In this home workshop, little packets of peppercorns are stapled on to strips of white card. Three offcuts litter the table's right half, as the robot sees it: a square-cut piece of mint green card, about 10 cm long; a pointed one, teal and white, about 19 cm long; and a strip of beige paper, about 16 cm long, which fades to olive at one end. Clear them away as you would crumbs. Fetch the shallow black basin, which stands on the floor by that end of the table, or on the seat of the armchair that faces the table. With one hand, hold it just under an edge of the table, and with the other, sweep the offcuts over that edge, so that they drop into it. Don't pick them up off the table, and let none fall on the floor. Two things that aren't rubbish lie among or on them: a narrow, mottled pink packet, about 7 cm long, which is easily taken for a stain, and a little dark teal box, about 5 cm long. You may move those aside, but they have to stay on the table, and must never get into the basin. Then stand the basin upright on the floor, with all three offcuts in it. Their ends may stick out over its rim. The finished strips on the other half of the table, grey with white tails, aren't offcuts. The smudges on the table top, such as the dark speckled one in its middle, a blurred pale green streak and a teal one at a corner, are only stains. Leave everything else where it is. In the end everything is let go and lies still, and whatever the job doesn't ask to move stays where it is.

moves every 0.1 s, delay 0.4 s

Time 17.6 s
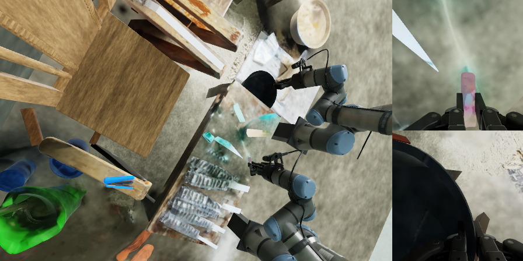C616 R707725260467594489588535531012 L667707165500600500599500514024

hold
hold
L500490501
L500481501
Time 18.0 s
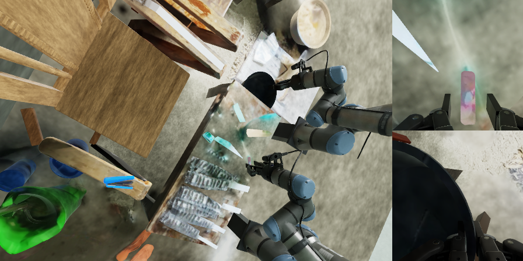C616 R707724259467594488588535531012 L667708164501600499599500514044

L491478522500513500500
L482482542500525500500
L473488561500536500500
L472491563500537500500
L471496566500539500500
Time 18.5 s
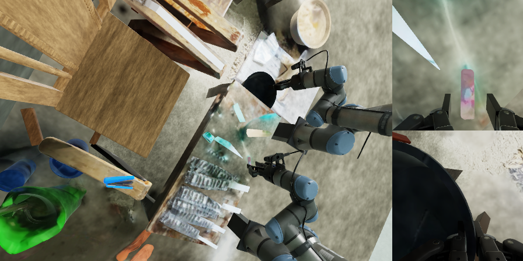C616 R707725259467594488588535531012 L667703166500600500599500512044

L472499566500540500500
L472504566500540500500
L472508566500540500500
L473512562500538500500
